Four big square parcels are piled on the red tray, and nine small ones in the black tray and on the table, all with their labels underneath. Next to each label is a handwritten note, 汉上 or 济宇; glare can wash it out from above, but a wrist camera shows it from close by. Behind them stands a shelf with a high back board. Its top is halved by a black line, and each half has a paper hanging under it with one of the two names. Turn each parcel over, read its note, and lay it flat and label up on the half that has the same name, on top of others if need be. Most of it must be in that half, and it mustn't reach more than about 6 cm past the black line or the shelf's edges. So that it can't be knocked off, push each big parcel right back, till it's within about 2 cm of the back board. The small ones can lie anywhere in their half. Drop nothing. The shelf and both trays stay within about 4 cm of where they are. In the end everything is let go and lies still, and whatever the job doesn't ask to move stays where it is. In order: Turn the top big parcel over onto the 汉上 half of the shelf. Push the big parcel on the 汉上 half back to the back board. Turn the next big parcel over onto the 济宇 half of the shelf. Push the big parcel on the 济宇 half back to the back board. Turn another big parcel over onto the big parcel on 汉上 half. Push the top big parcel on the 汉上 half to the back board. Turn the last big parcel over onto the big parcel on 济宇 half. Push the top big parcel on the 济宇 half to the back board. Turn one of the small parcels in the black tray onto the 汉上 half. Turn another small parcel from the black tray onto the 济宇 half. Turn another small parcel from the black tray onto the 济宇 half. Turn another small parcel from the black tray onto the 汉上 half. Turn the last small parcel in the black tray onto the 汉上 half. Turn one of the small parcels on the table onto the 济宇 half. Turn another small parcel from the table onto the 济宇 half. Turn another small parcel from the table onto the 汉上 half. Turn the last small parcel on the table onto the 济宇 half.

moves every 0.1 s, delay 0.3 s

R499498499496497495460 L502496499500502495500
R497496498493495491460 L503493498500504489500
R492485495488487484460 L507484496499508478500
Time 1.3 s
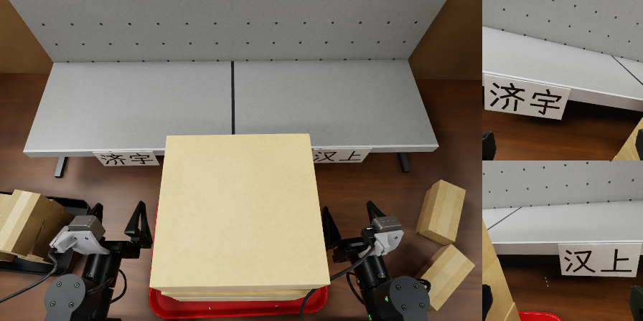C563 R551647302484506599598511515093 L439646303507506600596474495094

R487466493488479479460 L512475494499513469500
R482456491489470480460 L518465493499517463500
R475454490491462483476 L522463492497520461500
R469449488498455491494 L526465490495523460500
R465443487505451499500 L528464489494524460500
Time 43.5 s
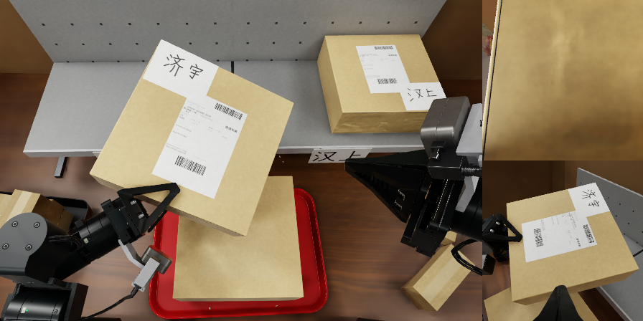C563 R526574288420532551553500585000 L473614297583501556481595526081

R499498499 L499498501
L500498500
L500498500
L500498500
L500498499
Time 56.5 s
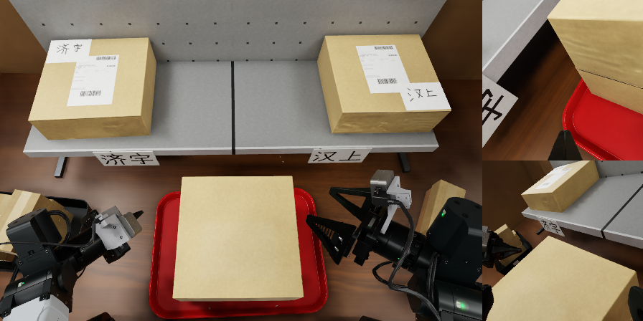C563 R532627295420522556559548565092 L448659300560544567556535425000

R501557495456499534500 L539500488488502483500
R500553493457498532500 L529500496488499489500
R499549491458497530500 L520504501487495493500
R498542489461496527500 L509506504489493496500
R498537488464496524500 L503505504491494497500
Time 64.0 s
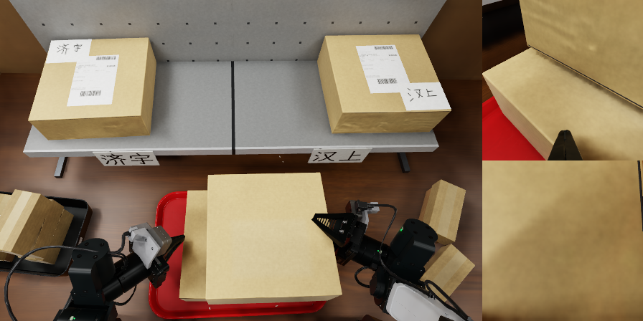C563 R534657295411507546503599490085 L466669291569539561568492427000

R494411504554497471490 L506439502518512501500
R494415504556497469490 L506436503513507501500
R494428504556497469490 L506433503510505501500
R495440504557497469490 L507435502508504501500
R495454504556498470490 L507437501505503500500
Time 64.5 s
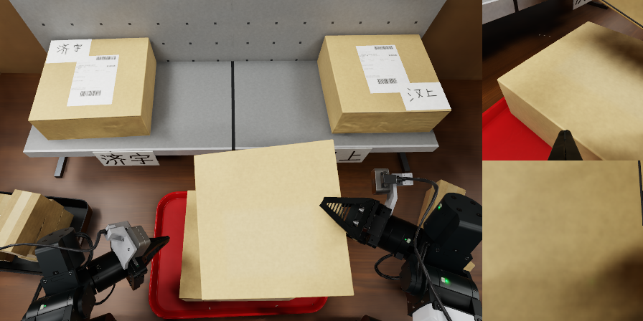C563 R532624296412510547527591532085 L461659289575536555561494421000

R495461503555498470490 L506439501503502500500
R494467503554498470490 L506440501
R494468503555498470490 L505442502501501500500
R495471503555498470490 L505444501
R495473503556498470490 L505444502
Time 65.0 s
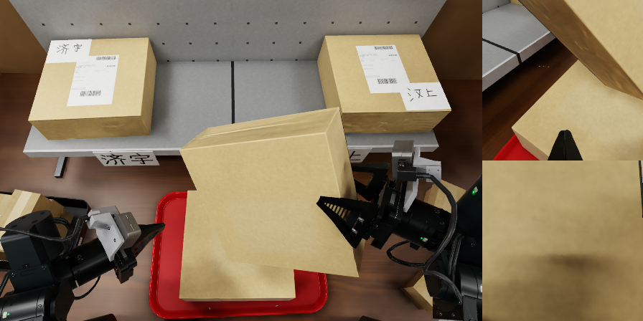C563 R529605297414511549550539578085 L464636289578534553556501417000

R495476503557498469490 L505444501501500499500
R495480502557498469490 L505444500
R495490503558499470490 L505444500
R495497503559499470490 L505444500500500499500
R495511501556500470490 L505444500
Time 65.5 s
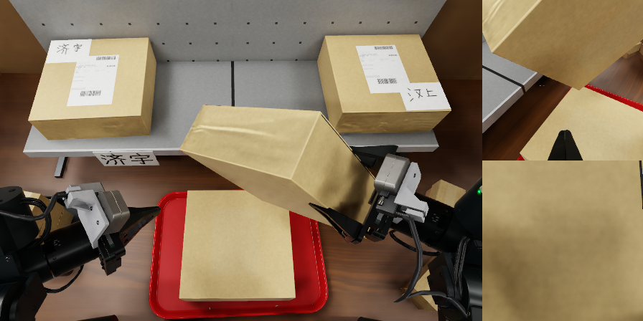C563 R526599297415512551546470584085 L466615290578534552555502416000

R496524504552501471490 L505445500
R496525506553502471490 L505445499501500499500
R497526506553503471490 L504445498
R497525506553503471490 L504446498
R497524506553504471490 L505446498
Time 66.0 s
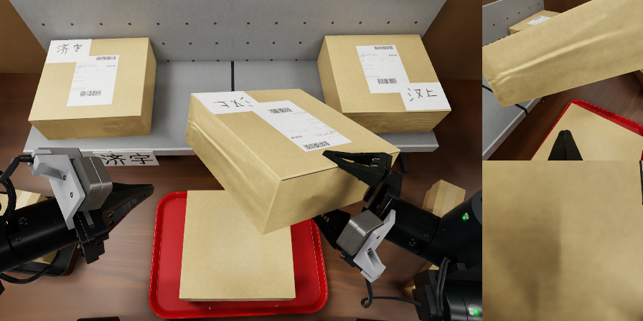C563 R523601296415506552520412543085 L469593290579533551554501416000

R498517505545504476490 L504457498502499498500
R500511505537505481490 L502468498
R502503505525505488490 L500483497
R502500505516504493490 L500489496
R502497504510504496490 L499494496
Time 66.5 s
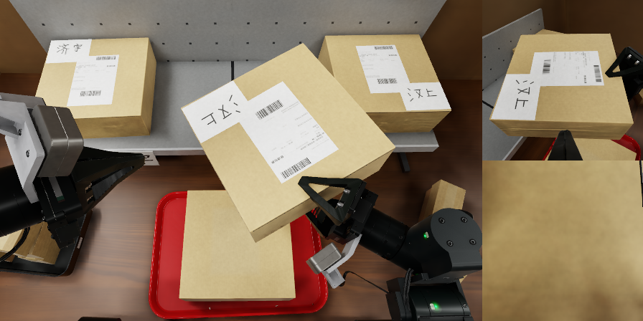C563 R520612297415503553489401488085 L471574290580532551553502415000

R502496503508504498490 L500494495
R502497503506504498490 L500493495
R503497504505503499490 L499493495
R502497504504503499490 L500495496
R502498502503502499490 L500497498
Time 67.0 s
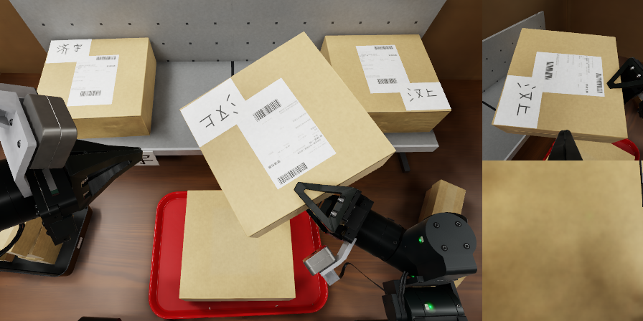C563 R520613297416502554482405476085 L471572291580532551554501416000

R501499501
R501500501
hold
hold
hold
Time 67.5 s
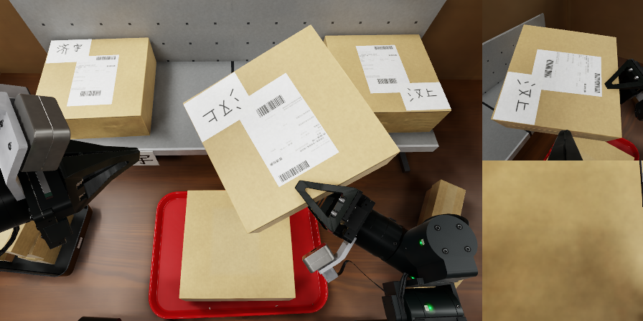C563 R521612298418501557480406472085 L471570290580531552554501416000

R508500507498503502490
R516500515497507503490
R533500528495513506490
R544502540492516508490
R551504546489516510490
R552505547488514512490
R551499545490511513490
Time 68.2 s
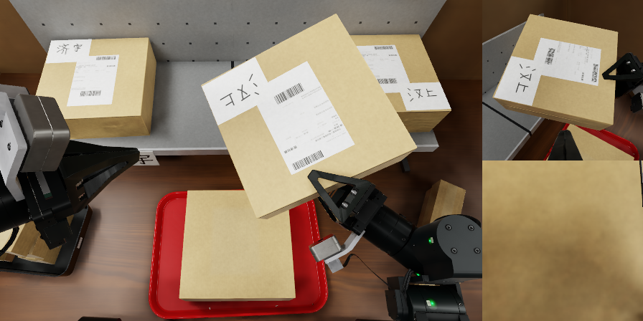C563 R528610304424497565479407471085 L471570290580531552554501416000

R550494544492509513490
R549485543495507512490
R550481544496505511490
R550482545496503512490
R551484546496502512490
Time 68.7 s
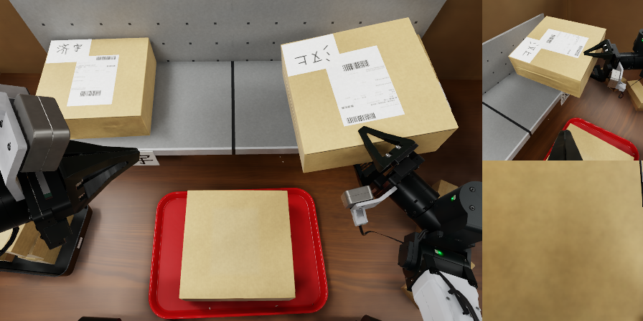C563 R552617325442499582487401490085 L471570290580531552554501416000

R544489539496501511490
R538493533497500509490
R522501519499498506490
R510507510500497504490
R503509503500497502490
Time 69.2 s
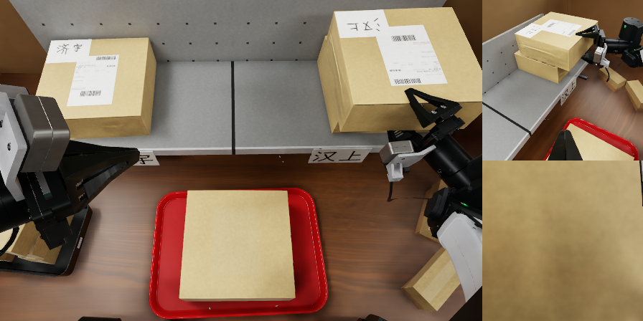C563 R573617343451496587500400496085 L471570290580531552554501416000

R501510501499497502490
R501509500499498502490
R501508499498498503490
R501507499497499503490
R501505499497499503490
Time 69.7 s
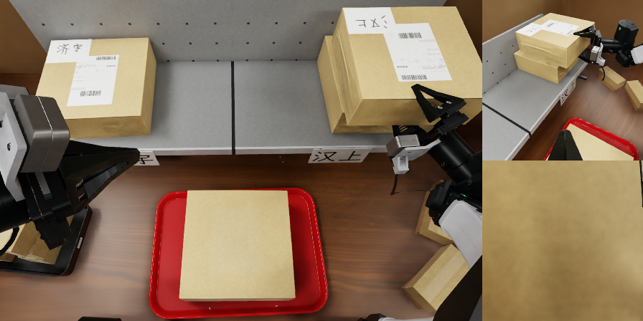C563 R577619347450494586502400494085 L471570290580531551554501416000

R502504499497499502490
R502504499498499502490
R502503500498499502490
R501503500
hold
hold
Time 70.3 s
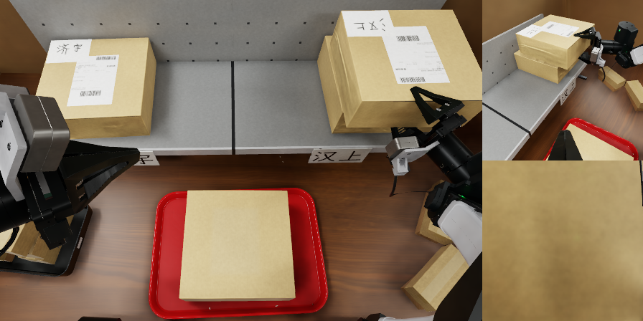C563 R577621347450494586504400495085 L471570290580531551554501416000

hold
hold
R501503500
R500505500
R500506500
R500508500
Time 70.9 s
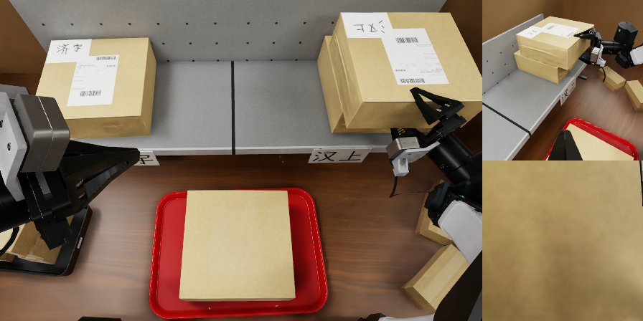C563 R577621347449494586505400496085 L471570290580531551554501416000

R500508500
R500507500
R499508500
R499508500
R499508500
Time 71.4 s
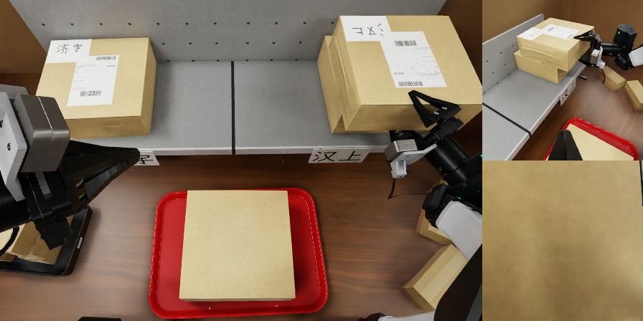C563 R578624347449494586505400496085 L471570290580531551554501416000

R500510500
R499512500
R500512500
R500514500
R500517500497500502490
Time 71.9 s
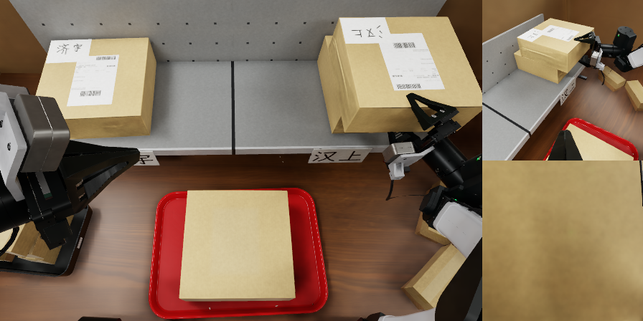C563 R578625347449493586504400494085 L471570290580531551554501416000

R500518500497500502490
R500517501496500502490
R500500500500500500490
hold
hold
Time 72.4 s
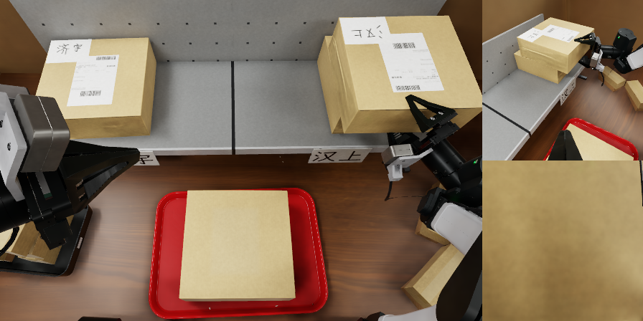C563 R577626346449491585503400492085 L471570290580531551554501416000

hold
R500502500498500500514
R500502500497500499508
R500503500494500499507
R500501500493500498500
R500500499492504497500
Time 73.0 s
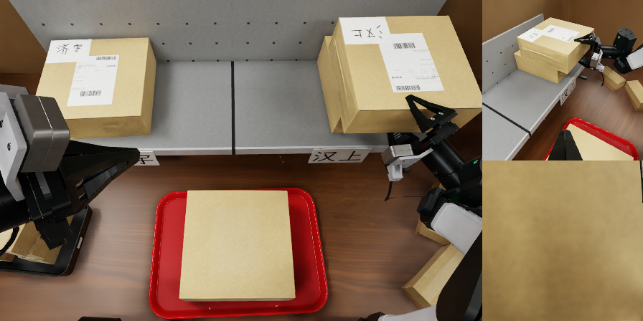C563 R577626346449492586503400493089 L471570290580531551554501416000

R500501498492508496500
R500500499493513496500
R501501500493517496500
R501502499491520496500
R502502498490521495500
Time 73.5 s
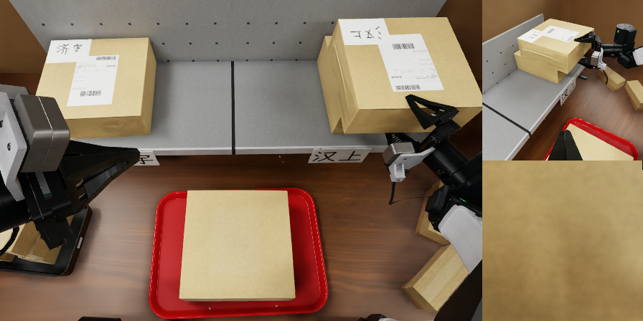C563 R578627345452504588503400506092 L471570290580531551554501416000

R504502497488520494500
R506502497486519494500
R507500495486514494500
R507500494487511494500
R506496492488507495500
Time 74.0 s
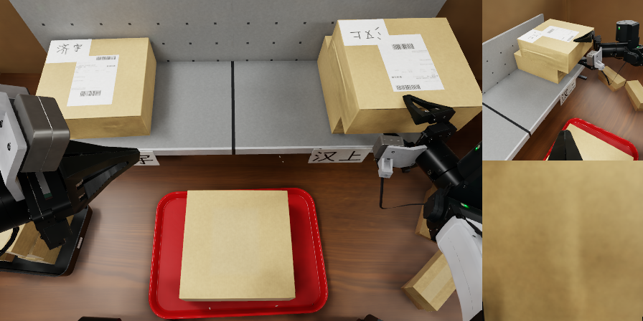C563 R576626343472519594502402521092 L471570290580531551554501416000

R505493492488505496500
R508484495493505496500
R510476498497505495500
R514471504501506493500
R516468510503506492500
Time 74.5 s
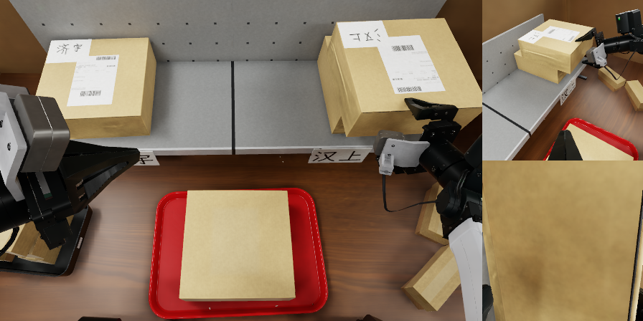C563 R577626339481538590502408539092 L471570290580531551554501416000

R513478518502506494500
R509490524500504496500
R505499529498503498500
R501498532
R498496532
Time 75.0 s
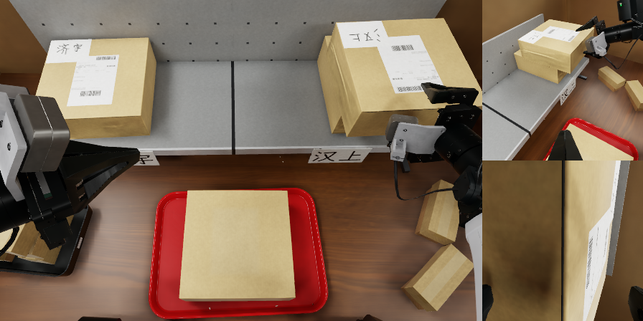C563 R582617341489539591498408539092 L471570290580531551554501416000

R498495530
R498495526
R498495524
R497495519
R497495516
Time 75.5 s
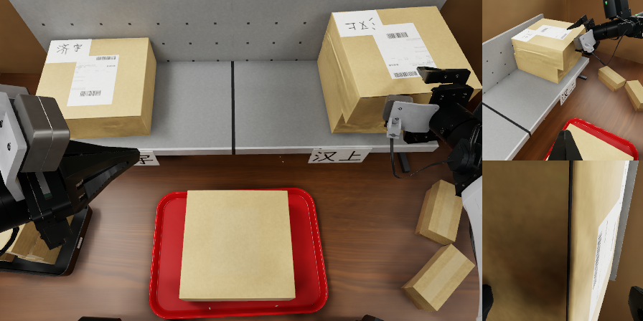C563 R583618352491542590497409542092 L471570290580531551554501416000

R499494512
R500495510
R501493500
R501491492
R501486475
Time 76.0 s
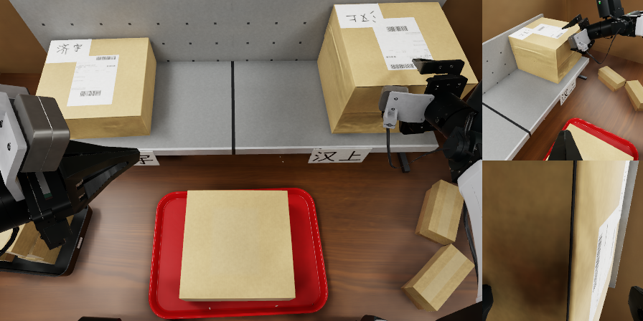C563 R582618357490542590497409542092 L471570290580531551554501416000

R500483460
R500485461
R497493472
R495504486499498501500
R495511492497498502500
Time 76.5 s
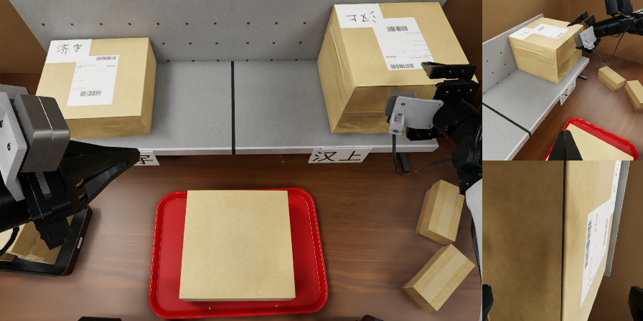C563 R583613349493540591497409540092 L471570290580531551554501416000

R495510495497498502500
R496507496498498501500
R496507496498498501500
R496506496498498501500
R496505497
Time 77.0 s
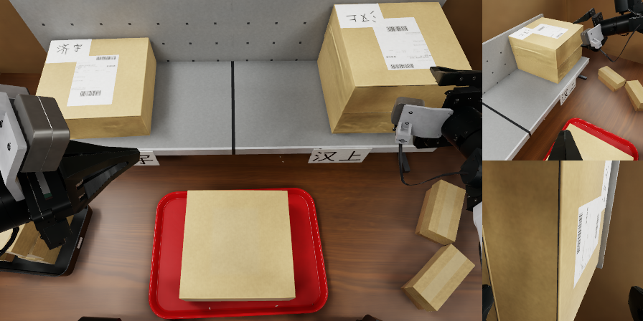C563 R583611345493539592497408539092 L471570290580531551554501416000

R497502498
R498501499
hold
hold
hold
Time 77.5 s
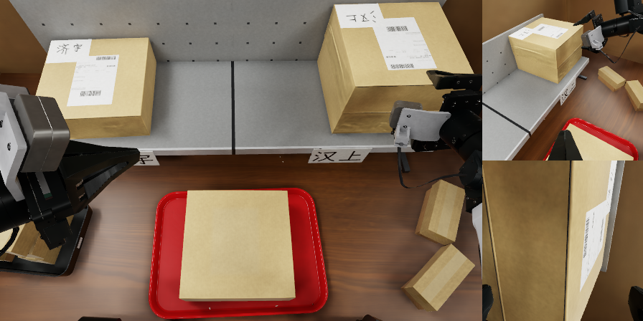C563 R583613344492540591497409540092 L471570290580531551554501416000

R493510492496499504460 L498513504499501502500
R487520484493497508460 L496527508498502505500
R475537471487495515460 L493555515497504508500
R466548463483493521460 L489574520497506510500
R459556459480492526460 L488584521499508510500
R456558461480492528476 L489585521502509509500
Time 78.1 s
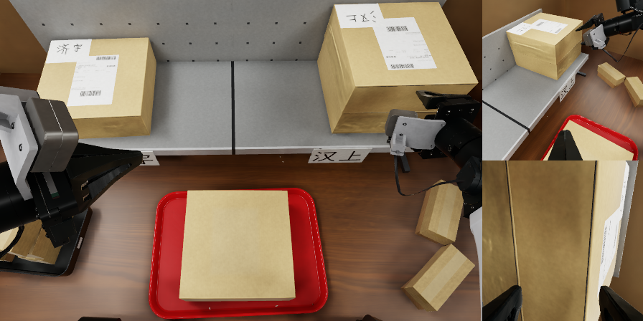C563 R580618340488546588500411546048 L471575291580534550553500415000

R453560464478492530495 L491584516503510508500
R450562466476492532500 L492584513503511506500
R448563470474491533500 L492584512503511505500
R445566473472490534500 L492586512502511503500
R445568478469490534500 L493588511502510502500
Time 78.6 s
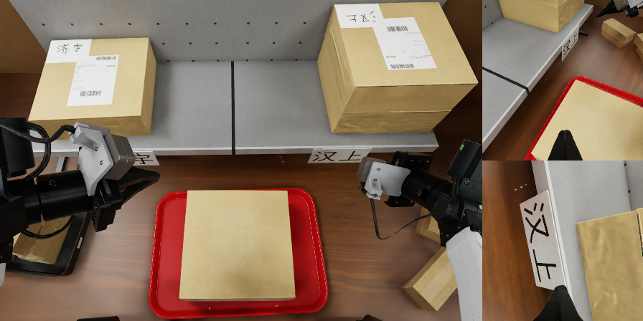C563 R564644323463562569520432571000 L466611301578547540547498412000

R444566481468490534500 L493587510502510501500
R449559486470491530500 L494587507501510501500
R454551488472492527500 L494587506501509500500
R469529493481495519500 L495586504501509499500
R481512497489497513500 L495584502500508498500
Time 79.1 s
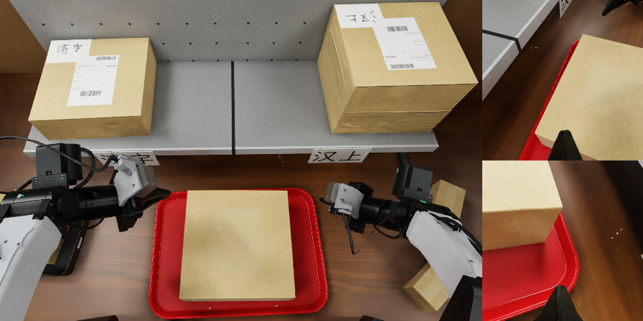C563 R544674313430561537528476593000 L463648308580551531537499407000

R491498504497499507500 L497563499500507498500
R494497506499499505500 L498542496501505498500
R495497507500500503500 L499518496503503498500
R496498507 L500508496503502498500
R496498507 L501503495502501497500
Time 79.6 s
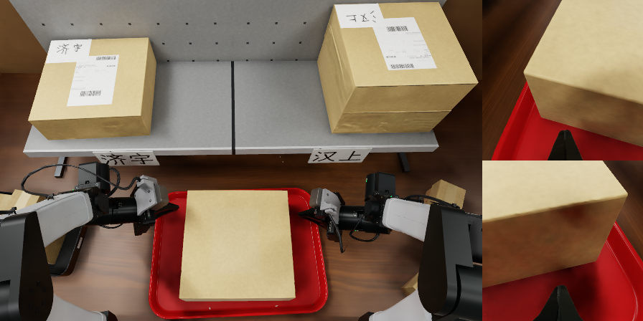C563 R535685309418552521526501597000 L461681311582553522528497404000

R496498506 L501503495
R498499506 L501503494
R499498506 L500503494
R500498505 L500502495
R500499503 L501500497
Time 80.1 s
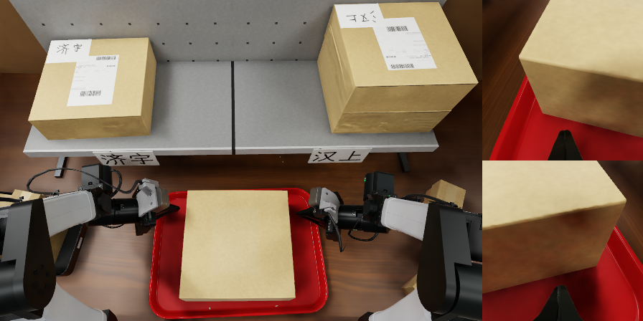C563 R534685309417551521526502597000 L460684312583552522526500403000

hold
hold
hold
hold
R495500500 L504500500
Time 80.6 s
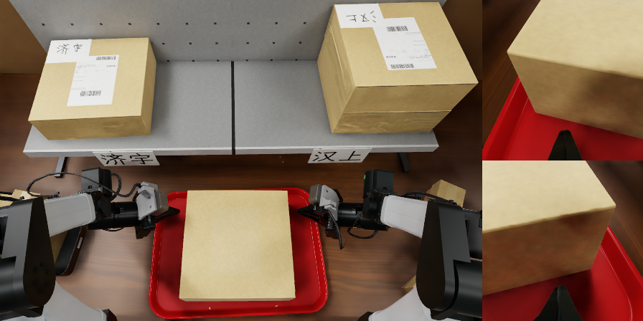C563 R534685310416550521526502597000 L461684310584550522526499403000

R491500499 L509500500
R484500496 L517499500
R480501493497501500500 L523498499497500500500
R479502489494501500500 L524496498496499500500
R482502488493502500500 L522496499496498501500
R486502488494502500500 L518496499495499501500
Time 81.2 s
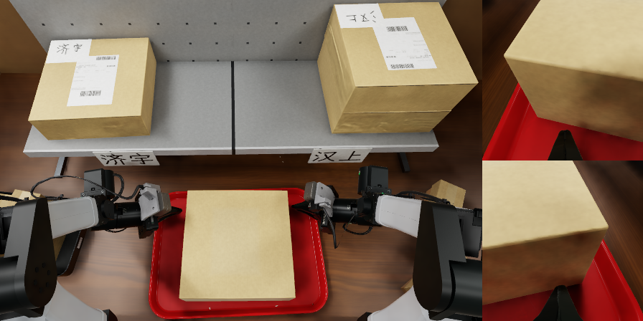C563 R530684313416549522524497597000 L463685311584549523525503403000

R484502484494500501500 L520495496495501499500
R484502480494498502500 L519495494496502497500
R484502479494496503500 L518495493497504497500
R484499478494495503500 L518492491497505497500
R484497478495495503500 L518490492498505497500
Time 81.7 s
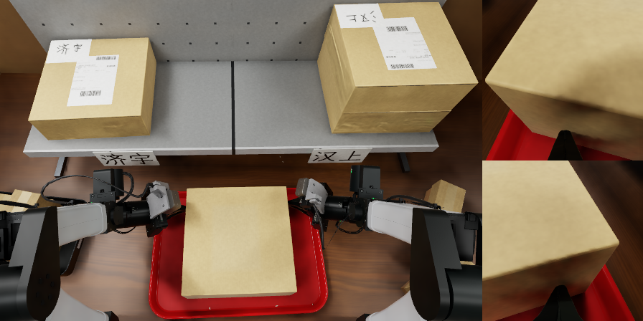C563 R528684316419552527529496596000 L466686313581552527530503405000

R484489479496494504500 L518481492498505497500
R484481479496494504500 L518473492498505496500
R484469480497494505500 L518462494500506495500
R485459486501494506500 L519452498503506493500
R485449490503494507500 L519441502505506493500
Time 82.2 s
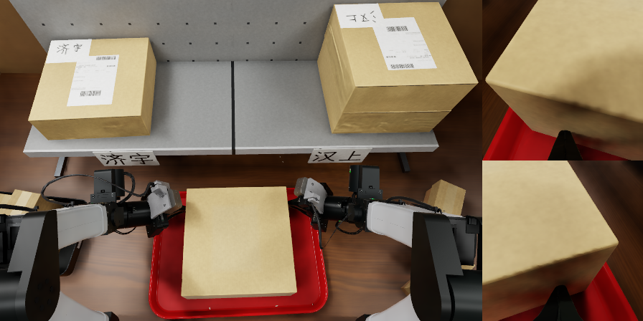C563 R528684315420555526531499595000 L466686312579555526531500405000

R484444492503494507500 L519436502505506492500
R484441491504494507500 L520433502506506492500
R485441491504494507500 L520432500506506492500
R485441490504494507500 L520432498505507492500
R485441490504494507500 L520431497505507492500
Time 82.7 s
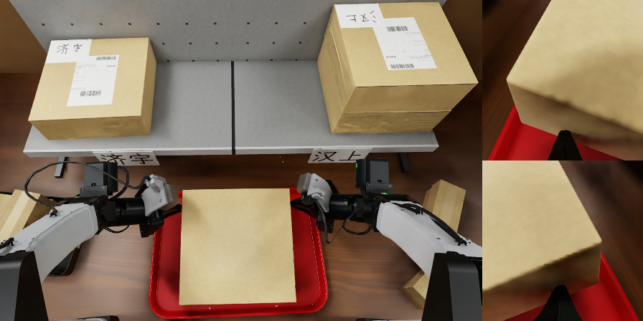C563 R528672312421557524531503595000 L465674310578558525532498405000

R485442490504494507500 L520433496505507492500
R485443489504494507500 L521434495506507492500
R485446488504494508500 L521437494506507492500
R485448487504494508500 L521439492505507491500
R485457485504494508500 L521447489505507491500
